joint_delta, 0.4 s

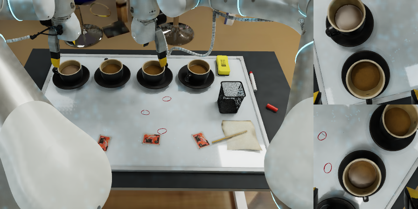R joints -118 27 5 71 -71 15 12, 894 20 140, 0 0 -100, 87 50 0, 121. L joints 128 49 28 75 38 35 17, 902 371 141, 0 1 -100, -95 32 0, 121. Camera 68 42 831, 64 -3 -77, -3 -100 1

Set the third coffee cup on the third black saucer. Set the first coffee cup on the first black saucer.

done
